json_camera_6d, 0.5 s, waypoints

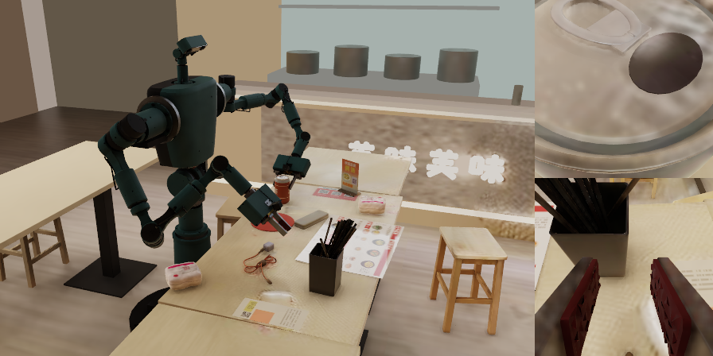R 52 154 1530, 70 71 -6, -39 32 -86, 24. L 67 30 2211, -38 79 -48, -89 -16 44, 66. Camera 868, 0 -94 -34
{"right": {"position": [0.052, 0.154, 1.530], "rotation": [0.593, -0.629, -0.503, -0.392, 0.320, -0.863], "gripper": 0.024}, "left": {"position": [0.067, 0.030, 2.211], "rotation": [-0.267, -0.594, -0.759, -0.886, -0.160, 0.436], "gripper": 0.066}}

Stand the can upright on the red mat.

{"right": {"position": [0.052, 0.154, 1.531], "rotation": [0.593, -0.629, -0.503, -0.391, 0.321, -0.863], "gripper": 0.024}, "left": {"position": [0.058, -0.002, 2.151], "rotation": [-0.268, -0.593, -0.759, -0.886, -0.157, 0.436], "gripper": 0.025}}
